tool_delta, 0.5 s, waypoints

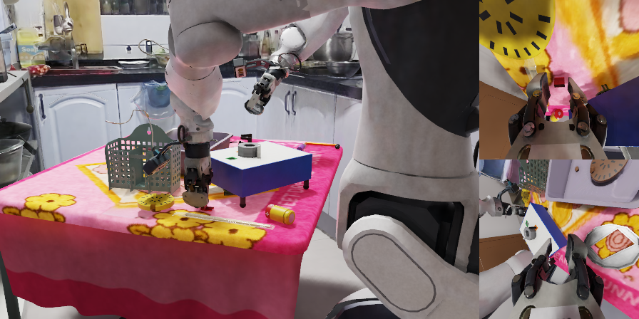R 33 213 1290, -55 71 -45, 7 57 82, 26. L -93 377 958, 2 100 -1, 30 1 95, 34. Camera 395, 0 28 96, 100 0 0

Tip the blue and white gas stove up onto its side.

R500500500500500500501 L504502496500501500501
